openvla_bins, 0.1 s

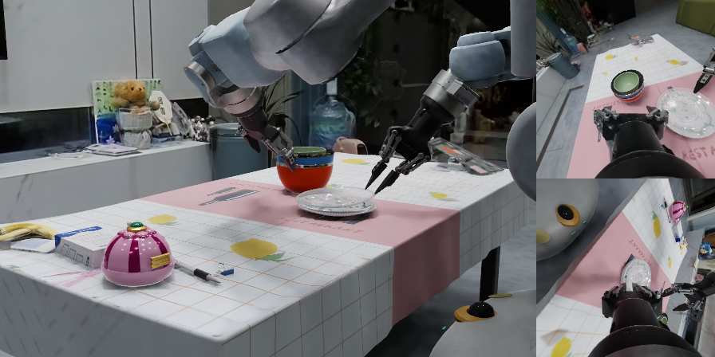R 195 18 1159, -61 78 15, -79 -60 -12, 18. L 17 -35 1263, 34 57 75, 69 39 -61, 100. Camera 281, 0 -98 -19

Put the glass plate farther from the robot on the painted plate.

130 119 132 124 130 127 62 129 127 129 128 128 128 246
